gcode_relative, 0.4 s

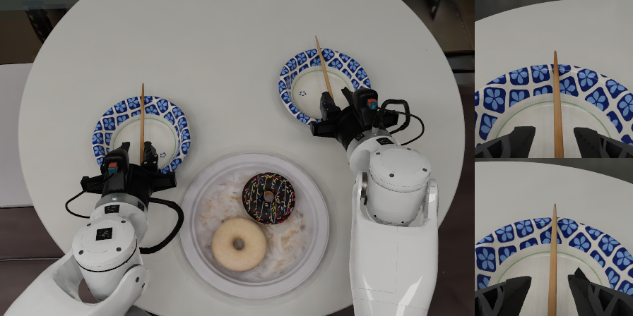R 559 -255 82, 89 0 -45, -1 -100 -1, 24. L 518 118 72, 88 -7 -47, -8 -100 0, 25. Camera 159 1 762, 40 -7 -91, -17 -99 0

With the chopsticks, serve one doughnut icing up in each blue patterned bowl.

T1 G91 G1 X10.1 Y-1.8 Z-6.1 A-0.3 B0.6 C-1.0 S23.8
T2 G91 G1 X0.2 Y0.5 Z-0.1 A0.0 B0.0 C0.0 S23.9
